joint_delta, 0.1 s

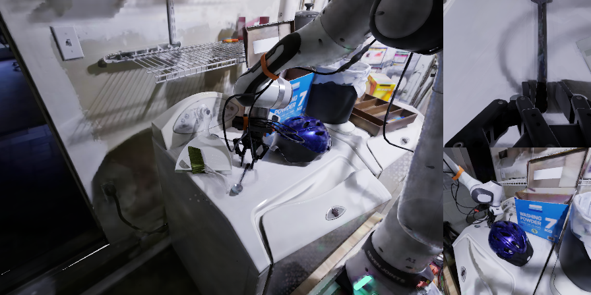R joints 7 13 -8 -128 24 126 38, 479 50 14, -21 31 -93, 83 56 0, 35. Camera 4 521 561, 66 -48 -58, -58 -81 2

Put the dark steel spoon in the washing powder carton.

R500507501504498499502499
